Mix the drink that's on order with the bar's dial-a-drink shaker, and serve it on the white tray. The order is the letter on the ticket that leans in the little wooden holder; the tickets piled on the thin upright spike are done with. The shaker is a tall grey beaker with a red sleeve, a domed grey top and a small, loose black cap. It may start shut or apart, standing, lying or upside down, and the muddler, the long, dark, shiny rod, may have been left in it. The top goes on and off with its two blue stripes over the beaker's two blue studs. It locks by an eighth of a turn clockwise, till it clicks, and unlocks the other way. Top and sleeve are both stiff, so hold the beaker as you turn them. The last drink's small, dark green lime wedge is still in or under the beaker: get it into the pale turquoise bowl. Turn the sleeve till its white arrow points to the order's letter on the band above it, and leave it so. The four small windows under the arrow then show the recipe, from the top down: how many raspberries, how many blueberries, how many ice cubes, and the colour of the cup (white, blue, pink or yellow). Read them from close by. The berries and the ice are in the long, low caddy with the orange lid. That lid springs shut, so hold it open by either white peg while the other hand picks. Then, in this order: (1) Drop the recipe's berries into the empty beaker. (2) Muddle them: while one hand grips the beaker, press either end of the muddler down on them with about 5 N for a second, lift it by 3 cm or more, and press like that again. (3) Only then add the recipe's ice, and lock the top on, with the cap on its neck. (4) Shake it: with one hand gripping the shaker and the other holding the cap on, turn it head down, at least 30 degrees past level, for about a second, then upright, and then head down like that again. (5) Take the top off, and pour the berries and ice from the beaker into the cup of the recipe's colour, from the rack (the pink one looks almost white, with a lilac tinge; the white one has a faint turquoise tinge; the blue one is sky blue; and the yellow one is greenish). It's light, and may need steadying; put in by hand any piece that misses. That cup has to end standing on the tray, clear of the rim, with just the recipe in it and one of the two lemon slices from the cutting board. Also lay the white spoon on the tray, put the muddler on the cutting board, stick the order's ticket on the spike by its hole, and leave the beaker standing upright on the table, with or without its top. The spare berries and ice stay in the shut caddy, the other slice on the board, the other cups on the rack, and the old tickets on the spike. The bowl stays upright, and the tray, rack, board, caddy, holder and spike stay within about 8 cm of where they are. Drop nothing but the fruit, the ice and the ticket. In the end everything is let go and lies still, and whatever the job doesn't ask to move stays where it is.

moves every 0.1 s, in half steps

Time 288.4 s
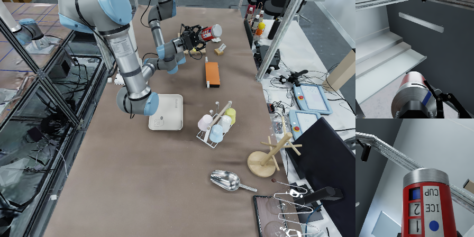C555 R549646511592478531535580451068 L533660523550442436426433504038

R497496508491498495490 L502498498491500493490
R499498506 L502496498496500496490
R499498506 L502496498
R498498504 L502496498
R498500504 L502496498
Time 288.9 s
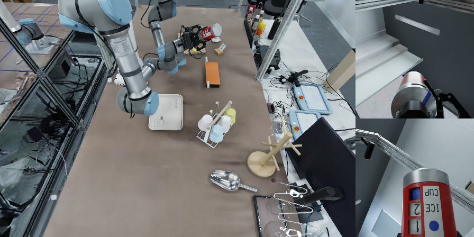C555 R549646512592477532537578449068 L533660523549439437425434505038

R498500504 L502496498
R498500504 L502494498
R498500504 L502494498
R498500504 L502494498
R498500504 L502496498
R498500504 L502496498
R498498504 L500496498
R498498504500500500490 L500496498
R498498504 L500496498
R498498504 L500496498
R502504500511500511490 L498490502511500511490
R504510498525500521490 L496486504523500522490
R506518495536500530490 L495482507534500530490
R506524495542500537490 L493480507542500537490
R504526496547498541490 L493478507547500541490
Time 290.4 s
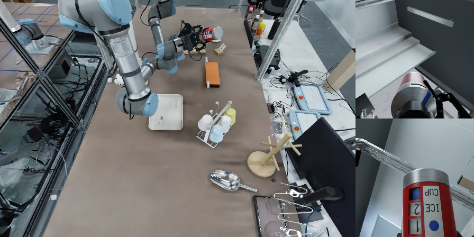C555 R550648510594484528527587460068 L533658523555453431432427496038

R504528498549498543490 L493478507549500543490
R502530500549498543490 L493476507549500545490
R502530500549498543490 L493476507549500545490
R500530502549498545490 L495476507549500545490
R498530504551498545490 L496476504549500545490
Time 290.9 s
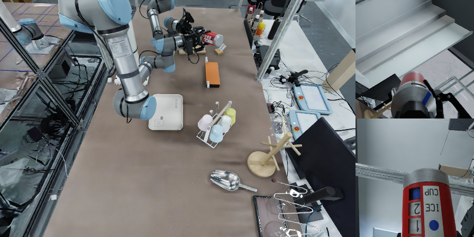C555 R551652509596498526507598484068 L532655524562486423450417476038

R496530504551498545490 L498476504549500545490
R497530506551498545490 L498476504551500545490
R495530509551498545490 L498476502551500545490
R493530511551498545490 L500476502551500545490
R491528511551498545490 L500478502549498543490
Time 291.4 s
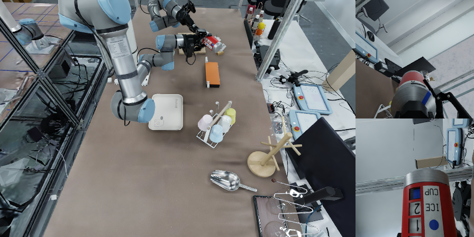C555 R551657509595513528484598511068 L532651524561521423470417453038

R489528511551498545490 L502478502549498543490
R489524511551498545490 L504478500549498543490
R487524513551500545490 L506478497549498545490
R487522513551500545490 L506478497549498545490
R486520516551500545490 L507478495549498545490
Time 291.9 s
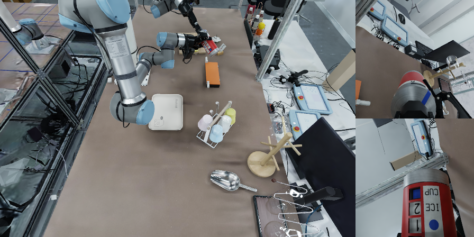C555 R549662511591526533462586535068 L533648523552553434488428432038

R486518516551500545490 L507478495549500545490
R484516516551500545490 L509478493549500545490
R484514518551500545490 L509480493549500545490
R484514518551500545490 L511482491549500545490
R484510518551500543490 L511484489551498543490
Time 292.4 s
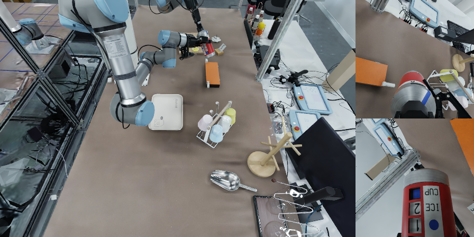C555 R547665514583537542445562555068 L534646521537579451502447415038

R484508518551500543490 L511484489551498543490
R482506518551500543490 L511486487551498543490
R482504520551500543490 L511486487549500545490
R482504520551500543490 L513488487549500545490
R482502520551500543490 L513490487549500545490
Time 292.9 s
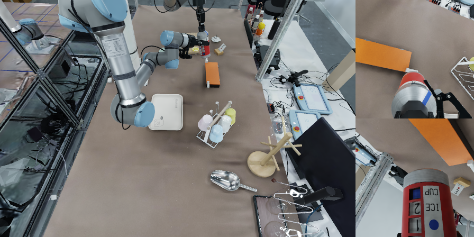C555 R544667517574542552434532568068 L536644519517595475512473405038

R482500520551500543490 L514492484549498545490
R482498520551500543490 L514494484549498545490
R491496509527500523490 L507494493527498523490
R500494498502500502490 L498496502502500502490
R509492489480500482490 L493498509480500482490
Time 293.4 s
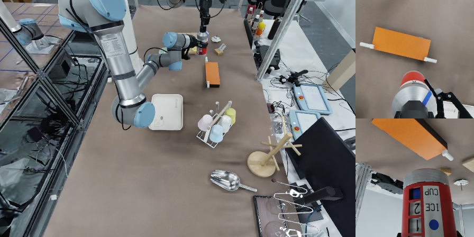C555 R542668519567543560431508571068 L538643517501600492515492401038

R516492482464500468490 L489500513464500470490
R516488480457500461490 L486506516456500463490
R518486480453500459490 L484508518451500459490
R518484480451500457490 L484510518451500457490
R518482480451500457490 L484510518449500457490
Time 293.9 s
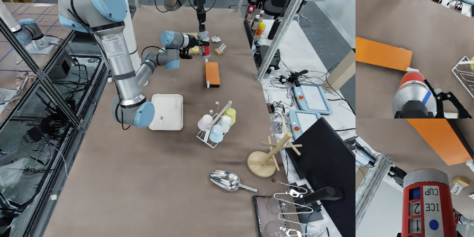C555 R545667516575542551435537567068 L536644520520594471511468406038

R516478480451500455490 L484510518449500457490
R514476482451500455490 L484510516449498457490
R514474484451500455490 L484512516449498457490
R512472485451500455490 L486512516449498457490
R513470487449498455490 L486514516449498455490
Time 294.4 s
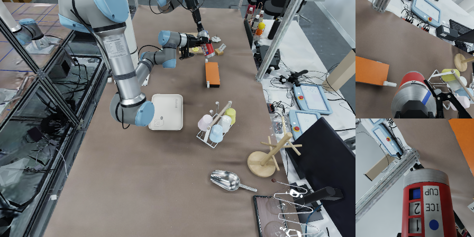C555 R548665513585535540447566553068 L534646522539576448501443418038

R513470487449500457490 L487514513449500455490
R511470489449500457490 L487516513449500455490
R509470489451500457490 L489516513449500457490
R507468493451498457490 L489518513449500457490
R505468493451498455490 L491520511449498457490
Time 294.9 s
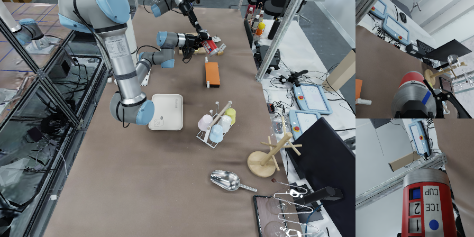C555 R550661510591525532465588532068 L533648523554549431485425435038

R504468496451498455490 L491522511449498457490
R504468498451498455490 L493522511449498457490
R500468500451500457490 L493522511449498457490
R500468502451500457490 L495524511449500457490
R498468504451500457490 L497524508449500457490
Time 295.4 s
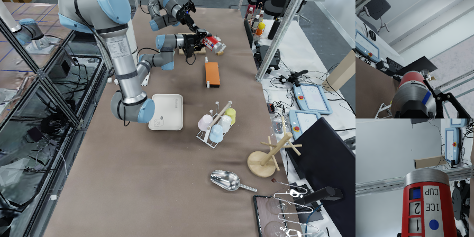C555 R551656509596510527487599507068 L532651524561516423467416457038

R497470506451498459490 L497524506449500457490
R497476506462498468490 L497518506460498466490
R495478509464498470490 L498516504464498470490
R493480509467498472490 L498516502467498472490
R495480509469500473490 L500514502469498473490
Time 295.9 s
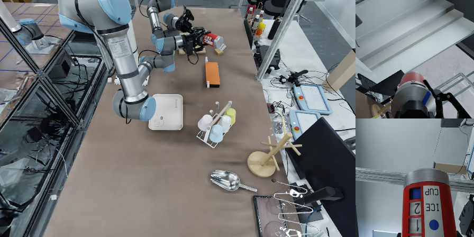C555 R551652509596499527506599485068 L532654524562488422451416475038

R495480509469500473490 L502514500469500473490
R493482509471500475490 L502512500469500475490
R493484509471500477490 L502512498471500475490
R493486509475498479490 L502510498473500479490
R493486509478498480490 L502510498476498481490
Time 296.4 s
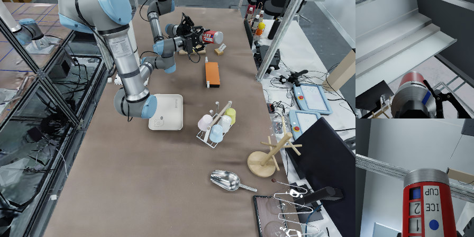C555 R550650510596490527518594471068 L532657524559468425440421487038

R493488511480498482490 L502508498478498482490
R495488511480498484490 L502506498480498484490
R495490511482498486490 L502506498482500484490
R495490509482498486490 L502506498482500486490
R495492509485498488490 L502504498484500486490
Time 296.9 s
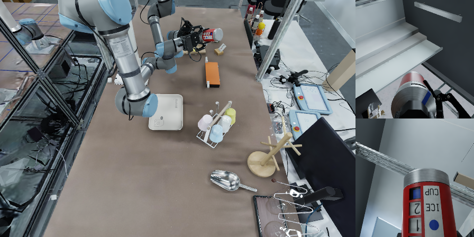C555 R550648510595485529526589461068 L532658524556456430434425495038

R495494509487498489490 L502502498487500489490
R495494509489500489490 L502502498487500489490
R495494509489500489490 L504502498487500489490
R495492509487500489490 L504502498487500489490
R495492509487500489490 L504502496487500487490
